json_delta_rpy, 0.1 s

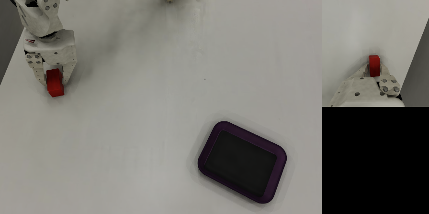R 205 -223 19, 19 -21 -96, 17 -96 24, 21. Camera 429 -44 379, -42 -1 -91, 3 100 -3

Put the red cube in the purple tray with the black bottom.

{"arm": {"position": {"x": 1.9, "y": 5.4, "z": 10.0}, "grip": 0.00}}
